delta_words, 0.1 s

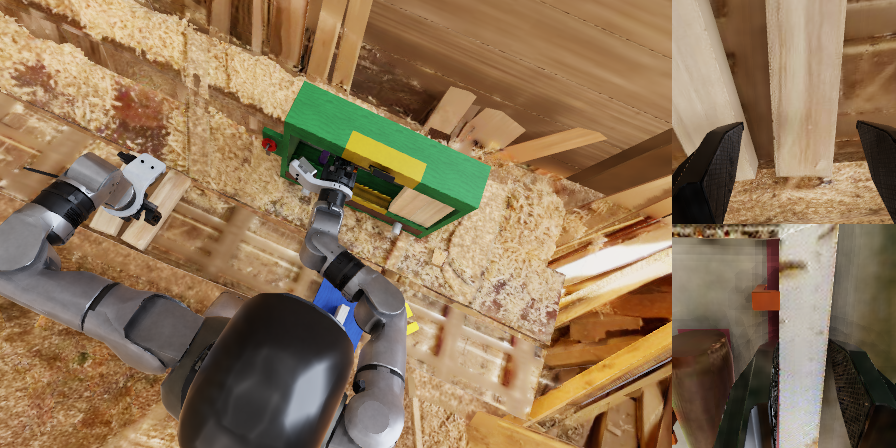R 134 670 321, 26 -2 97, -1 -100 -2, 26. L -246 793 204, 2 100 3, 88 0 -48, 62. Camera 857, 16 96 23, 99 -16 0

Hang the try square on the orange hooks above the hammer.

R left 3 down 5 away 2 tipnear 1 close 26 L right 0 open 1
